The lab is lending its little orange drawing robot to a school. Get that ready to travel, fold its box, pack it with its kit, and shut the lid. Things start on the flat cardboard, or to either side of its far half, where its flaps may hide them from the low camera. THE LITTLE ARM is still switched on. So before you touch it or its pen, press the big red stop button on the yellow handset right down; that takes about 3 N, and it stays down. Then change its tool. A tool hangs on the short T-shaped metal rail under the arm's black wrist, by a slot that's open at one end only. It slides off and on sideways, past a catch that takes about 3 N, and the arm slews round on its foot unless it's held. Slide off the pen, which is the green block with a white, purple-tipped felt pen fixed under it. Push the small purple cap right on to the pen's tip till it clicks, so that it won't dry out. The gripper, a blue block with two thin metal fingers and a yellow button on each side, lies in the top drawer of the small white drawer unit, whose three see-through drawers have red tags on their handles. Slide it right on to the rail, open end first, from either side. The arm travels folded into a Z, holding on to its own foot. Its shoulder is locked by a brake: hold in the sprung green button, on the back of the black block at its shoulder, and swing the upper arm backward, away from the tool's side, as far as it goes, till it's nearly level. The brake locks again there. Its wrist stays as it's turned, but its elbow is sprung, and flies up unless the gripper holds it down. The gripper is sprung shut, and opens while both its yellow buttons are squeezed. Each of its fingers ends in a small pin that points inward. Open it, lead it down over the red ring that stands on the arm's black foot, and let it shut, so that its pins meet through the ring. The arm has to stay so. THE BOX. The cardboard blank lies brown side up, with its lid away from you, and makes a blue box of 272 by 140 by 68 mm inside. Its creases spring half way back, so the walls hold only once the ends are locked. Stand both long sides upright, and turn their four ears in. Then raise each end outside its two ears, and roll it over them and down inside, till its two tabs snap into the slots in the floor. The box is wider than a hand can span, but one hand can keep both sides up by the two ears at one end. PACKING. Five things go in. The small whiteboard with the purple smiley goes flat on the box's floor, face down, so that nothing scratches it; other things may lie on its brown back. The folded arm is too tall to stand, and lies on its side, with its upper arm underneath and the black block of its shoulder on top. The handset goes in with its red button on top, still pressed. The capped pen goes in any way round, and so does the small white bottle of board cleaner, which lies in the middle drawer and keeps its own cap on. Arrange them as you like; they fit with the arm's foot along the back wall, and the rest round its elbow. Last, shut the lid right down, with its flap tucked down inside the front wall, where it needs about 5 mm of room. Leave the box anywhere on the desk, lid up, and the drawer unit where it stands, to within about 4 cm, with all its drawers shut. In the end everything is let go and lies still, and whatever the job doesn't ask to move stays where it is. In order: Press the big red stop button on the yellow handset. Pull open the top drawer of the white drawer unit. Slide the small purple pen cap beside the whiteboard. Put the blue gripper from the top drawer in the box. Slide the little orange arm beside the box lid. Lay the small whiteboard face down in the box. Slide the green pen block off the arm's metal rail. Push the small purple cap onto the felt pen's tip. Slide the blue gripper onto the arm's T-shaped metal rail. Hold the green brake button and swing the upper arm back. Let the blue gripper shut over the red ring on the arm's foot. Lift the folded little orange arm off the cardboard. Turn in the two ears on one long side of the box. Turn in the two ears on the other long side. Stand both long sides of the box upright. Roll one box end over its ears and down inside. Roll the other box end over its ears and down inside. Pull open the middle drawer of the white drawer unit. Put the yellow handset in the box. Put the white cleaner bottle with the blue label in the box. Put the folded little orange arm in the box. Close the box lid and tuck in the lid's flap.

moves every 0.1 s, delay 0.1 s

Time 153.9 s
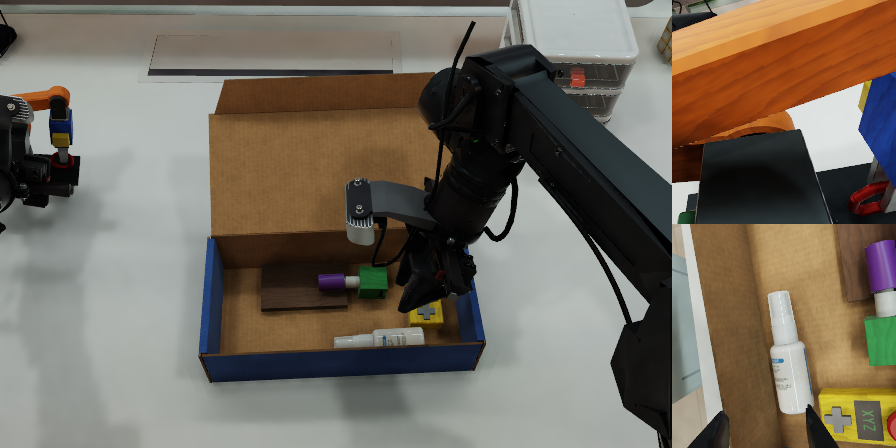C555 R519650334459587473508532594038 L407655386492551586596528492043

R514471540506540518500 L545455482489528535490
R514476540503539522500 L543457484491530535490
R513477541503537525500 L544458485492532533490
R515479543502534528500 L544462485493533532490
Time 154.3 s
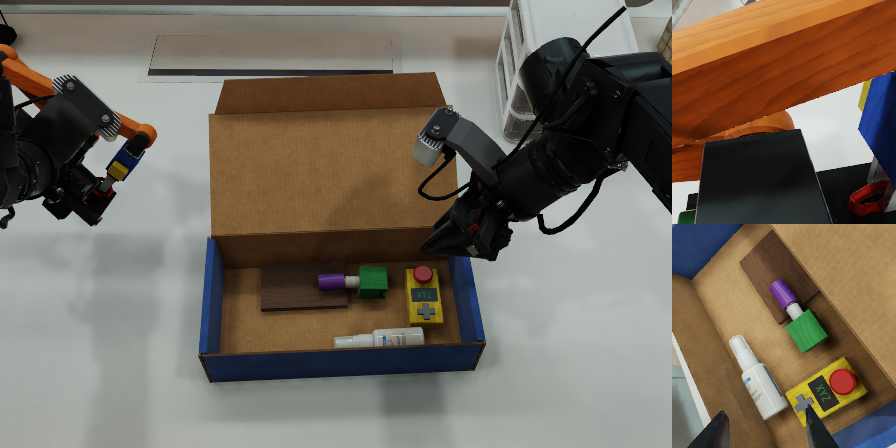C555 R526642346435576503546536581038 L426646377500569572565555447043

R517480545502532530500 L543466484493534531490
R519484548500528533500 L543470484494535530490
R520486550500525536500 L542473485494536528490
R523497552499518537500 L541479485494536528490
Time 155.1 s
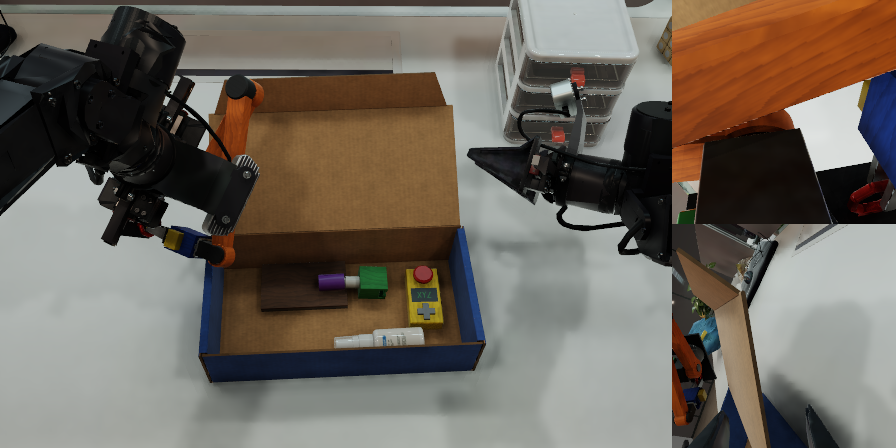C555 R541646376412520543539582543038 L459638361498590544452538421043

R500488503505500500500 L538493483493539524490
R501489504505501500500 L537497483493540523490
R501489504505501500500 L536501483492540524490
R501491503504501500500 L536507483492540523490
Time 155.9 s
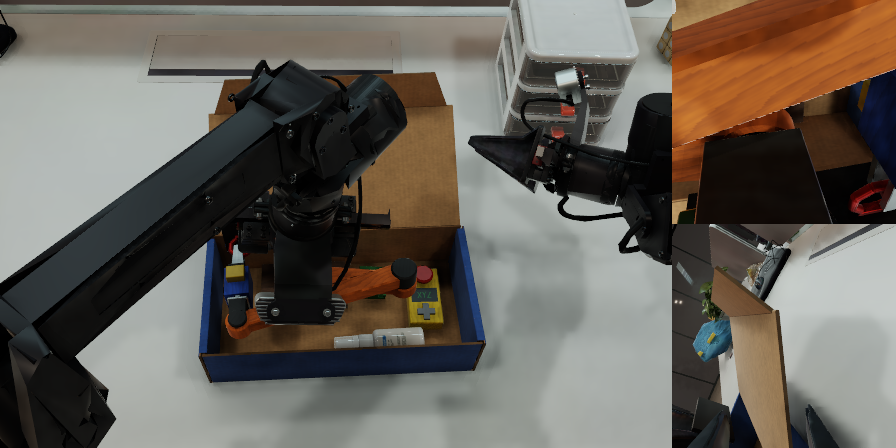C555 R540642377411516544538580547038 L489647347484595525401485497043

L492486507505499501490
L496487505505500501490
L497487504505500501490
L497489503504500500490
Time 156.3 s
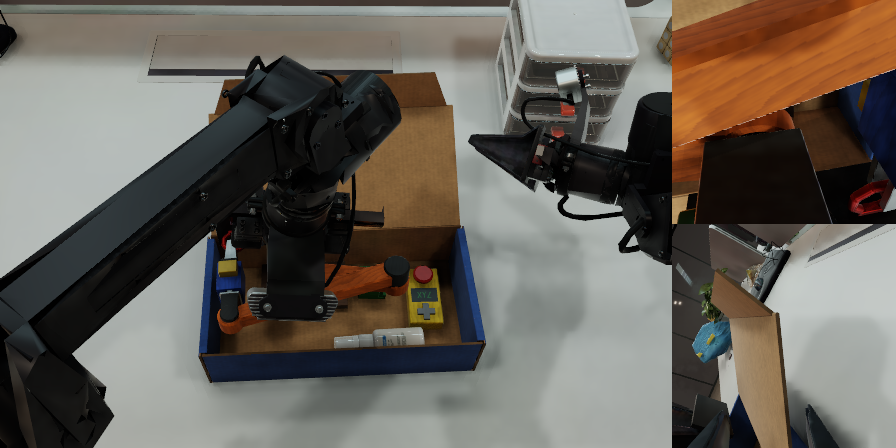C555 R540642377412516544538580547038 L487646348483595526402483496043

L498492503
L500496502
hold
hold
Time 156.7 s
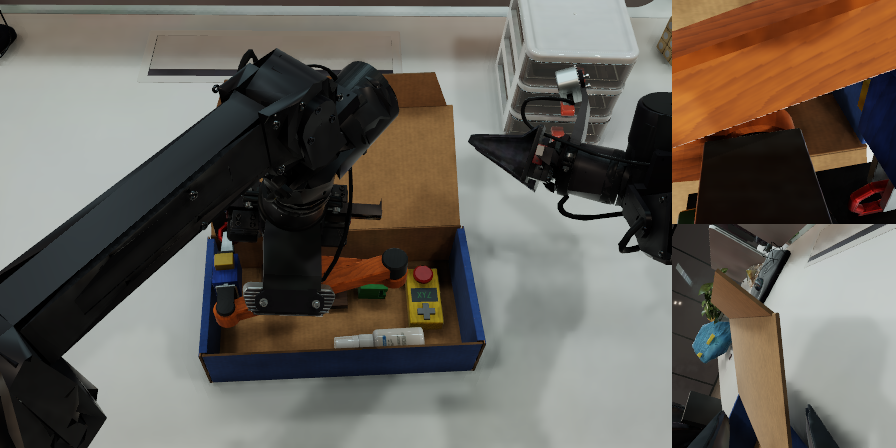C555 R540642377412516544538580547038 L487644348483594529401484496043

hold
hold
R493502504 L500511500497500500490
R486503508 L500522500495500500490
R480505509 L501531500492500500490
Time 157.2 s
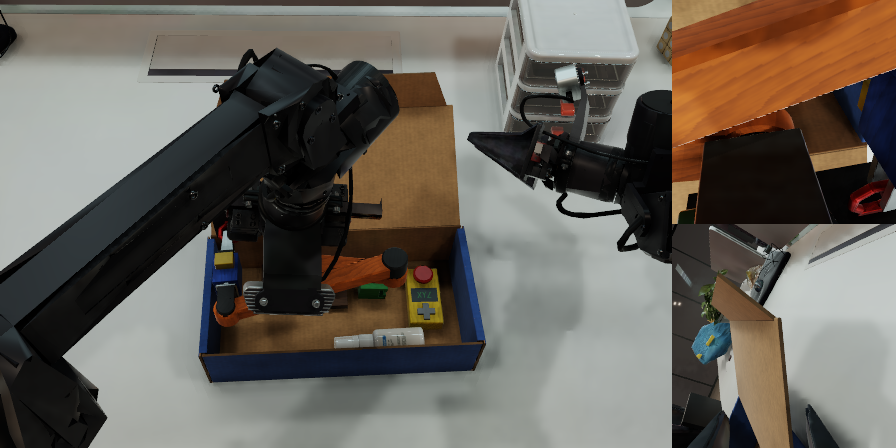C555 R539641378412516545538579547038 L487645349483594529402483496043

R480507509 L501535500489500499490
R481507510 L502533500490500499490
R481507510 L502531499491500498490
R488506506 L503526498494500498490
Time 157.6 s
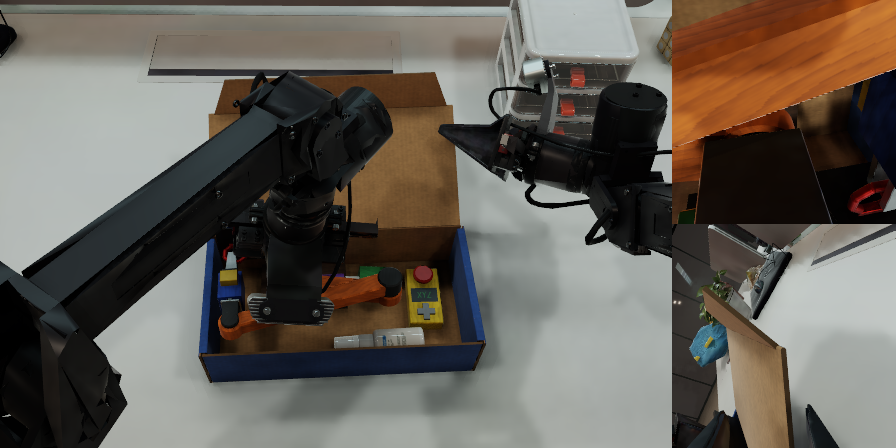C555 R531642382412516544538579548038 L486657349482597519402482498043

R496505502 L503524498497500498490
R500504501 L502519497
R501504501 L502513498
R500504501 L502505499499500498514
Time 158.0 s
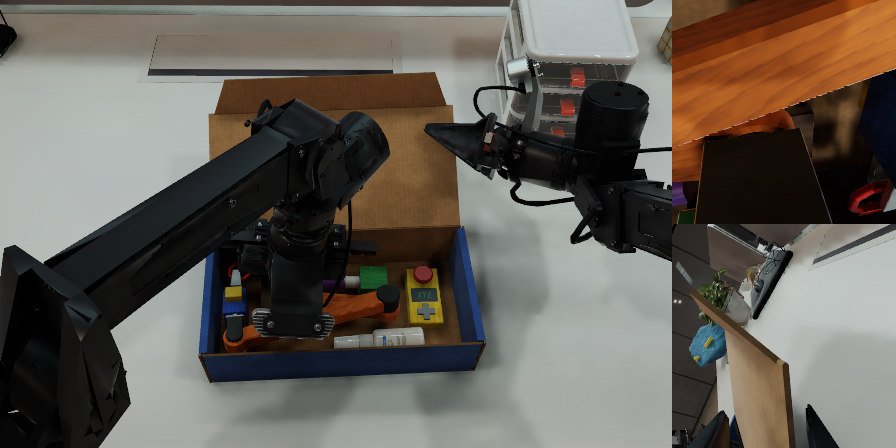C555 R529643382411516544538580547038 L487665349482597516402482498043

R500504500 L502501498
R500503500 L501501497
L501504497497500499492
L501506496497500499491
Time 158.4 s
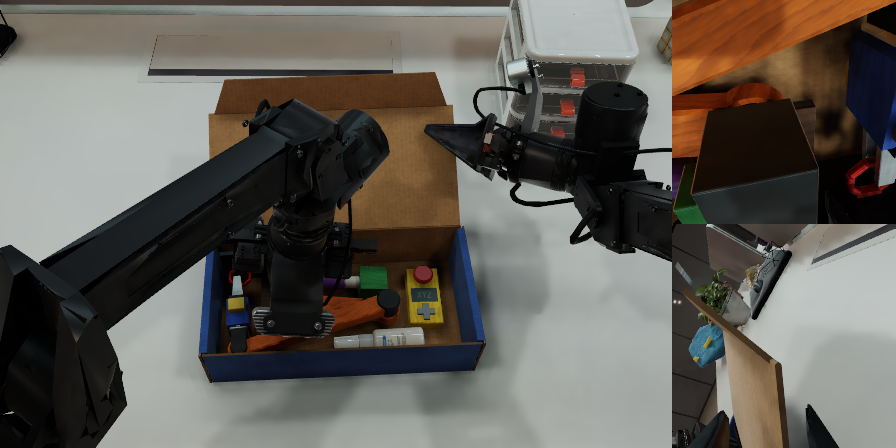C555 R529643382412516544538580547038 L487664350482597517402482498054

L501507496497500499495
L501507496497500499500
L502504497
L501503497
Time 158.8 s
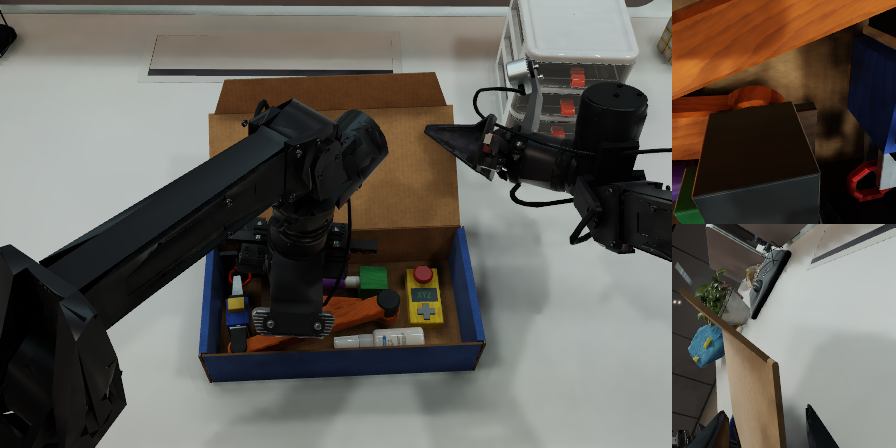C555 R529644382412516544538580547038 L487665349483597516401483498048

L500502498499500500506
L500501498499500500506
L500501499
hold
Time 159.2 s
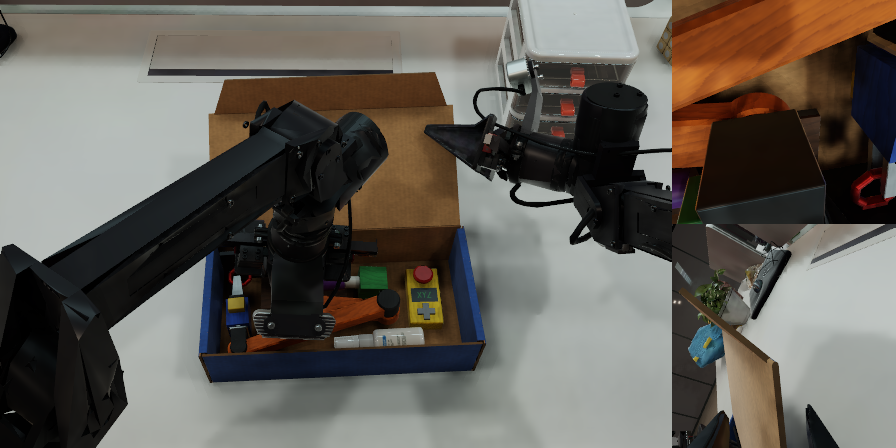C555 R529644382412516544538580547038 L487665349483597515401483499053

hold
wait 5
L502491499
L503481497
L504473495501500499500
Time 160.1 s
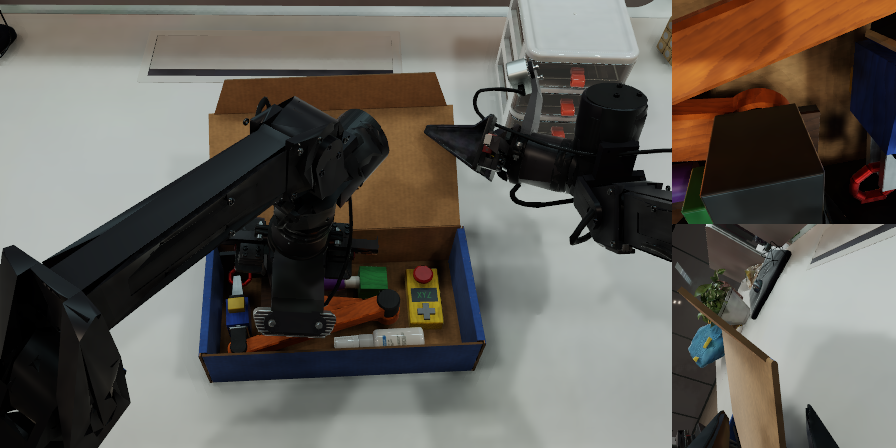C555 R529644382412516544538580547038 L487663349484597515401484499053

L505470493
L507462492503501498500
L507458492504501497500
L505470487509484494460
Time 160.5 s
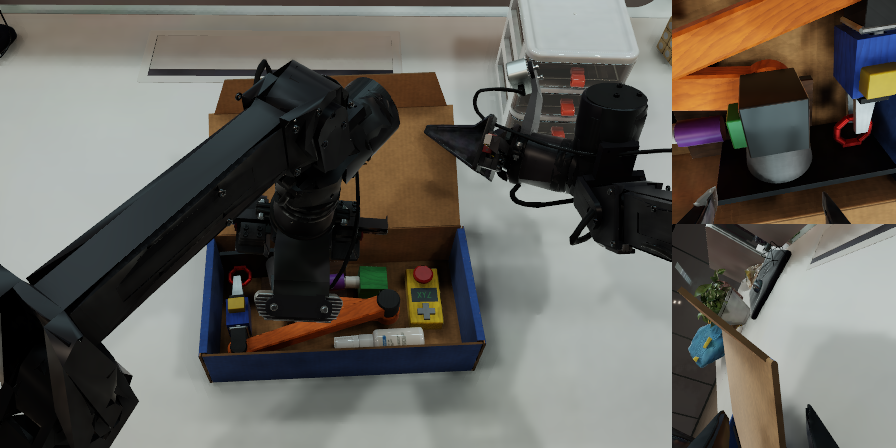C555 R529644382412516544538580547038 L490651348486597518401486499053

L504482482513467490460
L508490482516458486461
L510489484518456482479
L509488485517455480500
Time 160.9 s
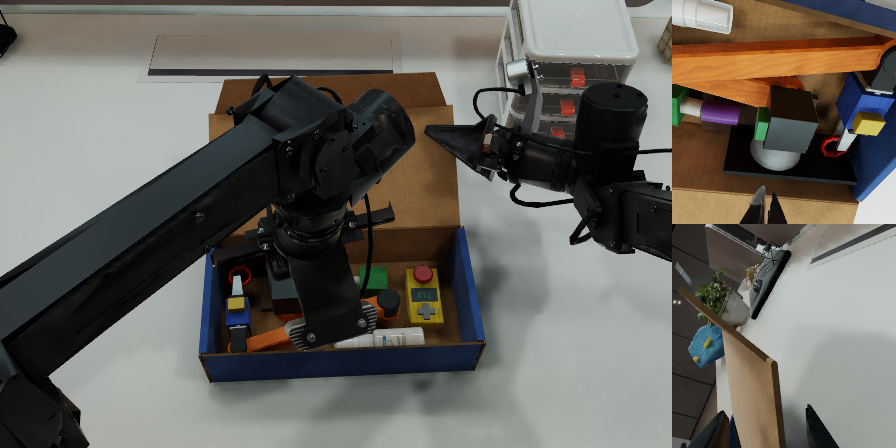C555 R529644382412516544538580547038 L491645339488596526407499463002

L509487486517455479500
L509488486515456477500
L509488485515457476500
R501487489515497492488 L509488485514457474500
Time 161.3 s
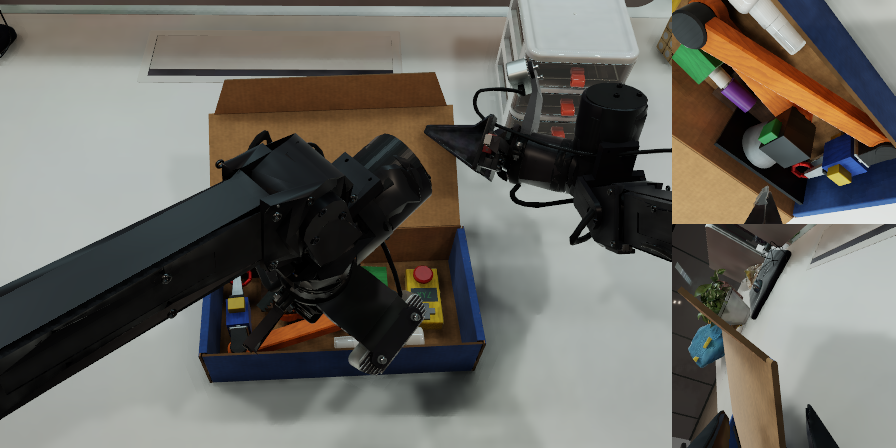C555 R529644382412516544538580547038 L494642331493592539442528423000

R501475478531495484488 L508488485513457473500
R500467468541493479493 L508488485512458471500
R500468463544492478500 L508488485511459469500
R501480459543492478500 L508488486510460467500
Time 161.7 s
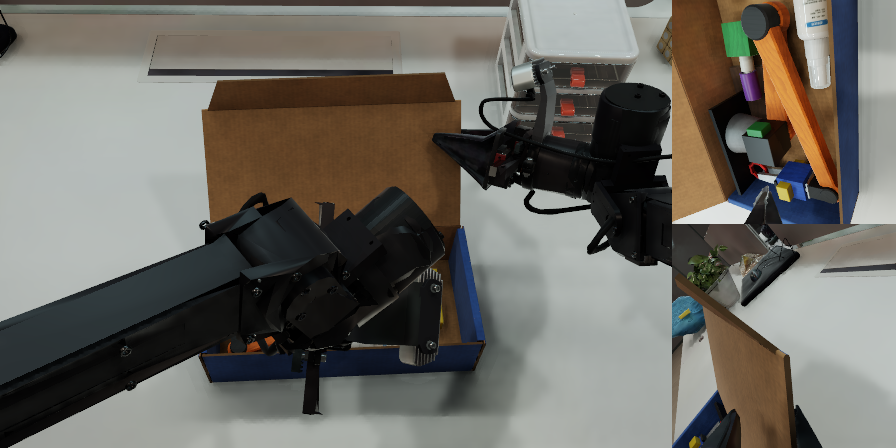C555 R530636374412516545546550573027 L497640323498587549497549413000

R500486456542492478500 L508488486509461466500
R500494455543492478500 L509488486508461466500
R500499455544492478500 L509487486507462465500
R500507458544492478500 L508487485505463463500
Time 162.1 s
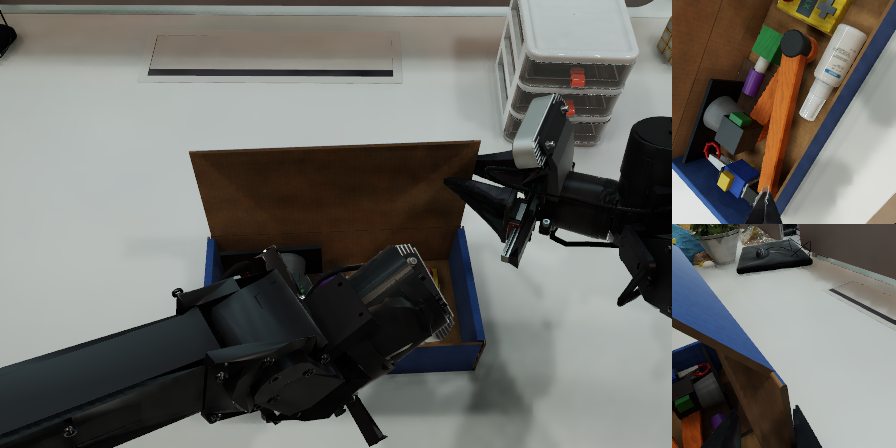C555 R531632357412517545545494589027 L500637316506582558554546430000

R499511461544492478500 L508487484505463462500
R499517466543492478500 L508487485504464462500
R499520470543491478500 L508488486503465461500
R498524474543491478500 L505490494502477474500
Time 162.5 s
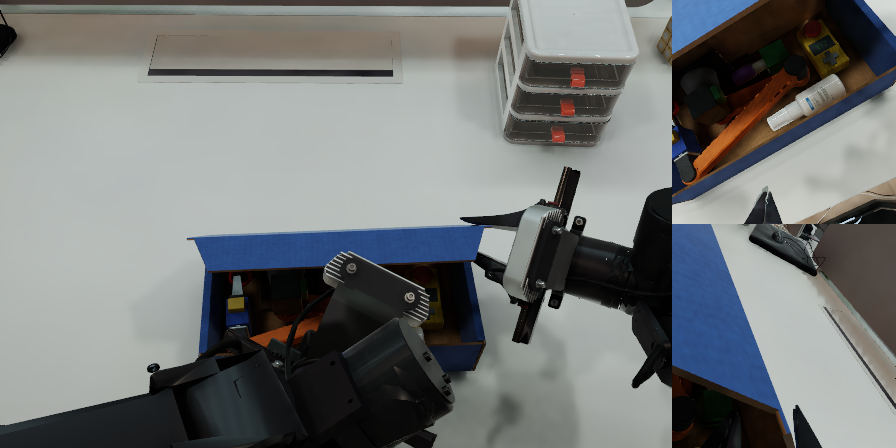C555 R531638343413516546528439574027 L503634308514575565592515463000

R498526477543491478500 L502493502502488487500
R498516487528494486473 L500495505503495495500
R498505495513496494473 L500495504503497497500
R498500498504498499487 L499495504503498498500
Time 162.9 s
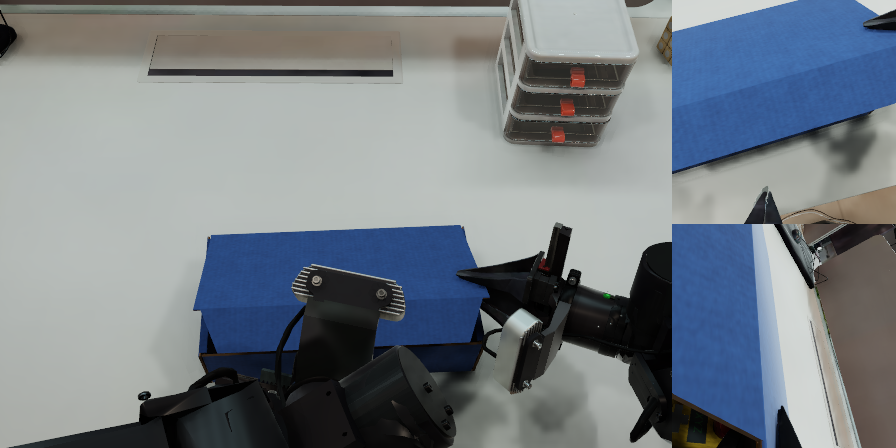C555 R531645336413515546506409542008 L504633306516573567597500476000

R498501497 L499495504503498498500
R498501498 L500496503
R498500498 L500498502
R498500498
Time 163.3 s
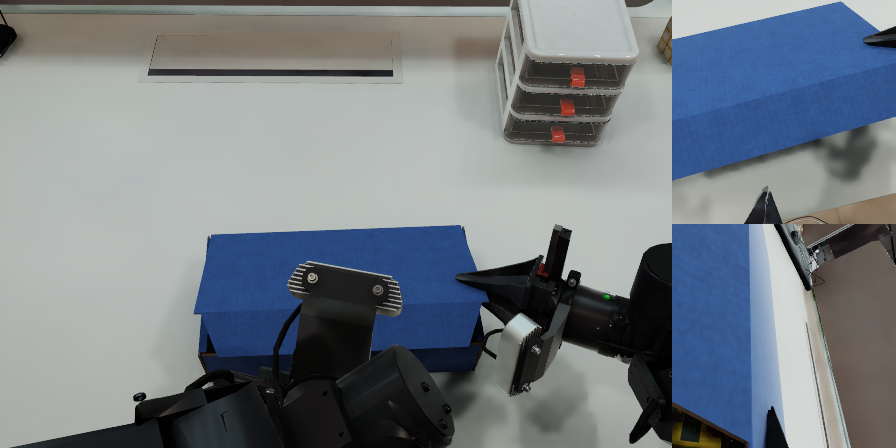C555 R531645336412515546505408539004 L504632307517571568597499477000

R498501498
R498501498
R498500498
R498500498
R498501498
R498501498
R499501498
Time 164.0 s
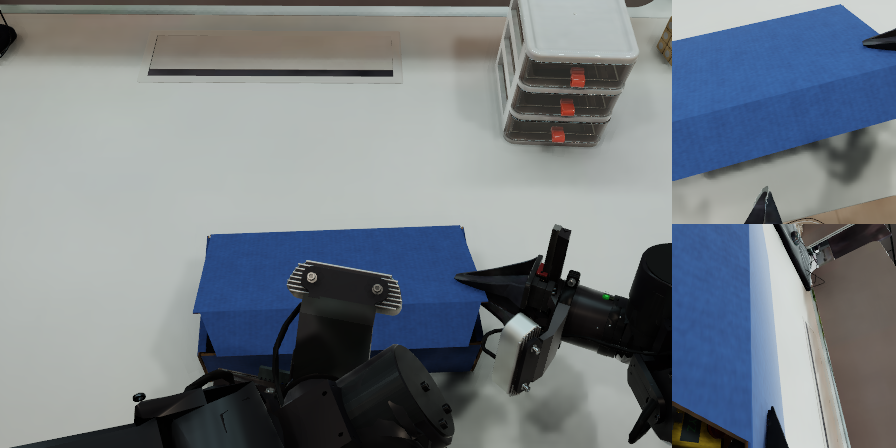C555 R531645336412515546505408539004 L504632307517571569597499478000

R499501498
R499501498
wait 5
L502509508
L503518515
L505524519
L508525518499503500500
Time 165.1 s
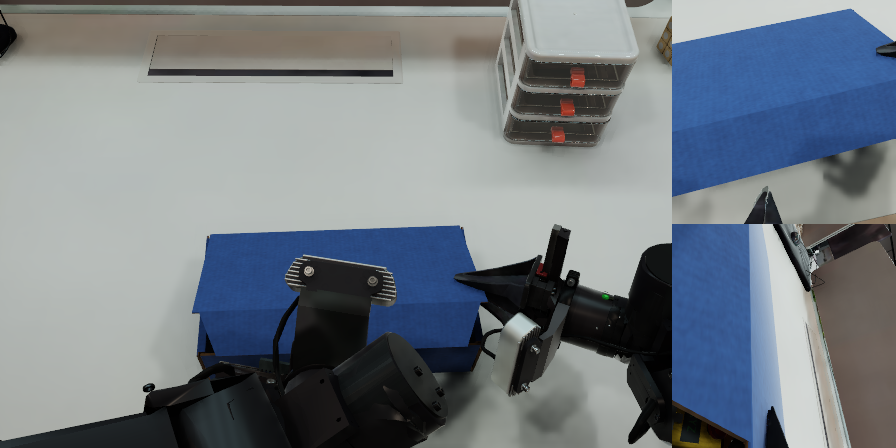C555 R531645336412514546505408539004 L504636311515570570598499480000

L507521512499503500500
L506518507499503500500
L505516504
L504516505
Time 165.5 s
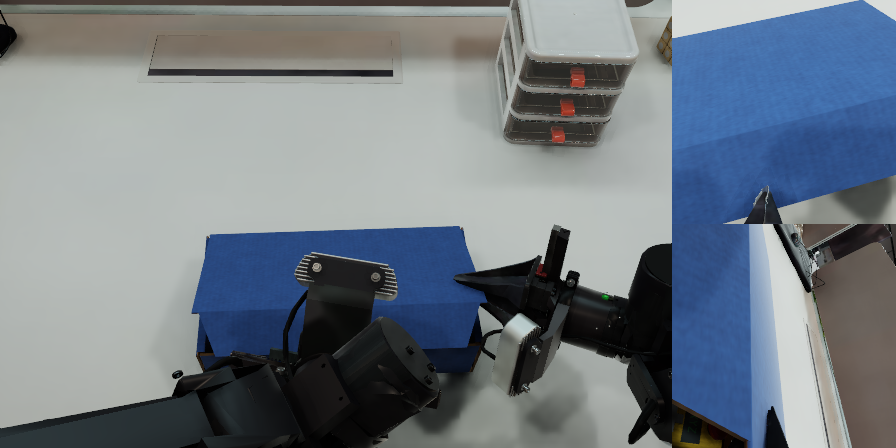C555 R531645336412514545505408540004 L505643316516570570598499479000

L503515507
L502517509
L502514511
L502512513
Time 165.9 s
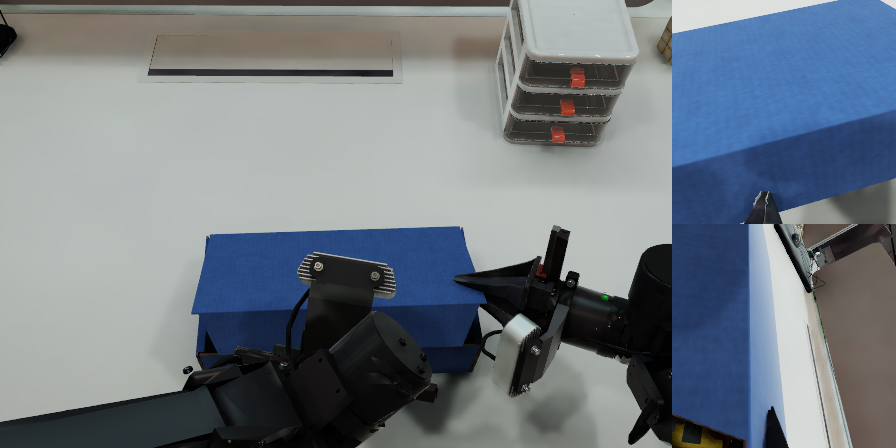C555 R531645335412514545505408540004 L505647319516570570598499478000

L502508509
L501505504
L501503502
L501502502
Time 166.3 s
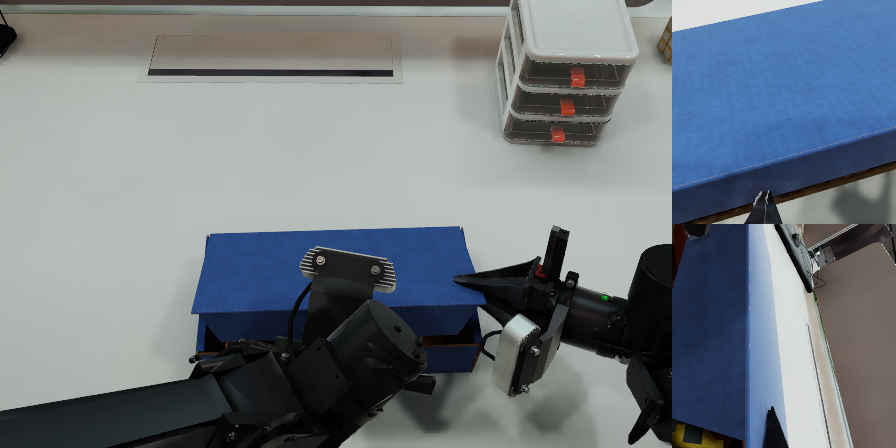C555 R531645335412515545505409540004 L505649321517571569597499477000

L501502502
L501503502
L500502502
hold
hold
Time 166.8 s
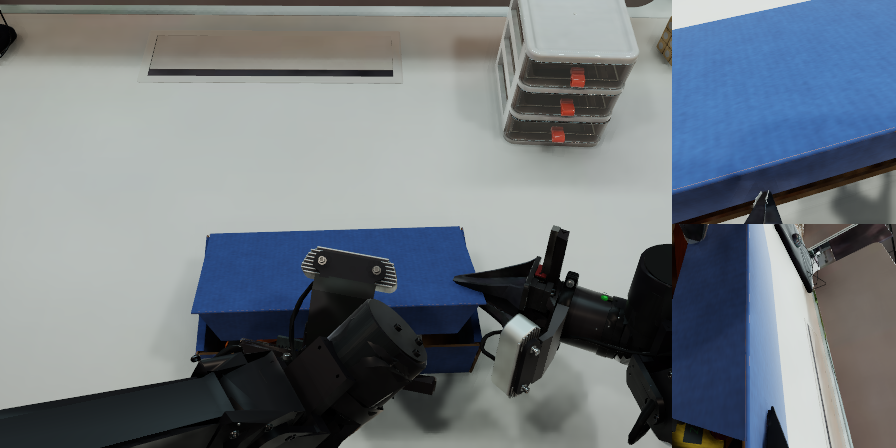C555 R531645335412515545505409540004 L505650322517571568597499477000

hold
L500500504
L500500506
L500499505
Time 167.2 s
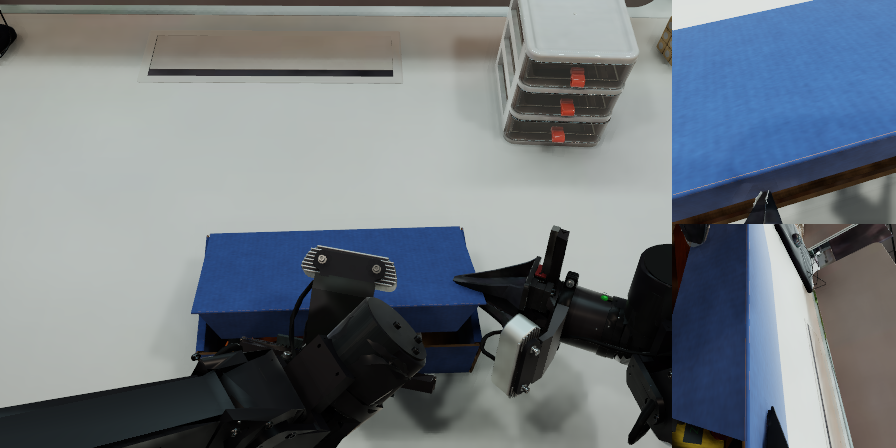C555 R531645335412515545505409540004 L505650322517571568597499477000

L499498503
L499497502
L500497501
L499497501
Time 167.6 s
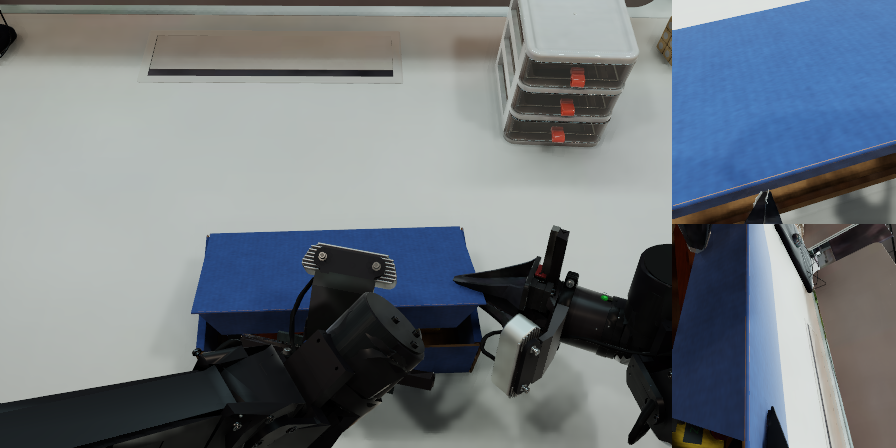C555 R531645335412515545505409540004 L505651323517571568597499476000

L499497502
L500497502
L500497501
L499498501
L499498501
L500498501
L500498501
L499498501
L499498501
L500498501
L500498501
L499498501
hold
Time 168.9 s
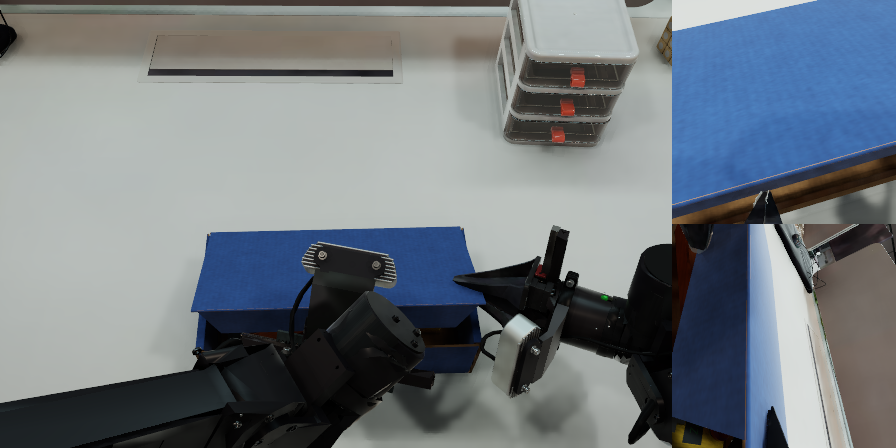C555 R531645335412515545505409540004 L505650323517571568597499477000

hold
hold
R501503499504499497497 L500502500
R501507498508499495497 L500505499
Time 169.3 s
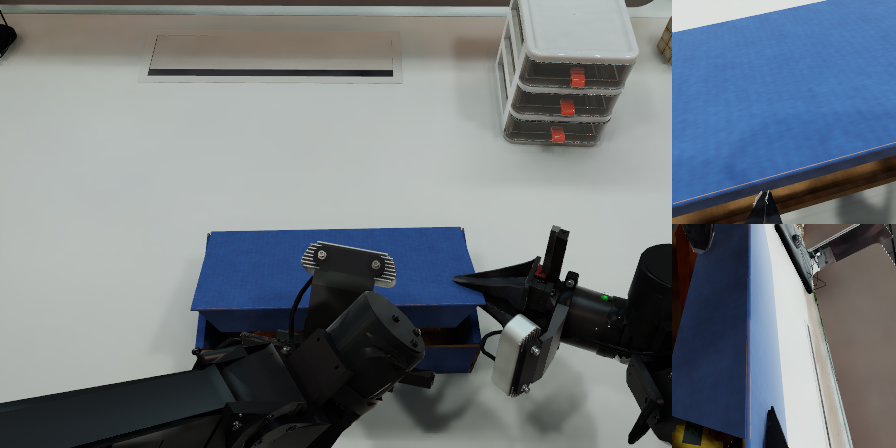C555 R531645335412515545505408540004 L505650323517571568597499477000

R501510497511499494497 L501508499
R501510498512499494498 L501509499
R501510499513499493498 L502507498
R501511499514499492498 L502504496
